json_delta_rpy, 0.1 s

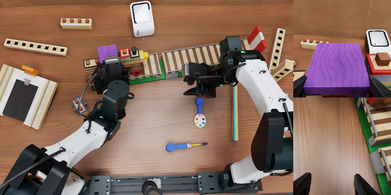R 308 -119 139, 2 68 -73, 100 -6 -3, 44. L 376 135 186, 96 14 -25, 14 -99 -1, 61. Camera 22 33 910, 31 -2 -95, -3 -100 1

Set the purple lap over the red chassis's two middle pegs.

{"left": {"position": {"x": 0.3, "y": -1.5, "z": -1.3}, "grip": 0.20}}
